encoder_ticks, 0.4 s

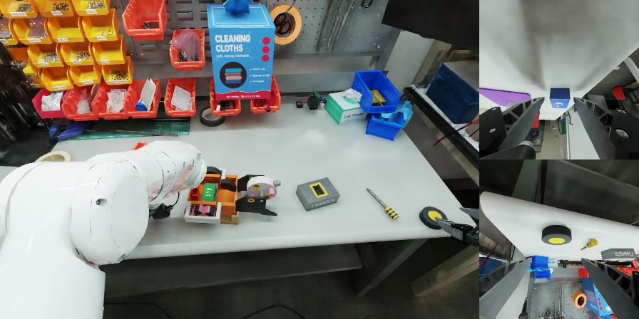R joints 113 -26 -158 -85 -82 13 -38, 394 -572 73, 81 18 -56, -22 98 0, 83. L joints 151 96 -98 -70 -56 40 -65, 482 307 26, -6 70 -71, -100 -9 0, 47. Camera 96 17 658, 68 -8 -73, -12 -99 0
3332,1755,249,1075,1117,2194,1616,83,3765,3143,928,1252,1412,2508,1305,47

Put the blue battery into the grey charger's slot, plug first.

3332,1755,249,1076,1117,2194,1616,83,3783,3135,930,1257,1411,2513,1318,48
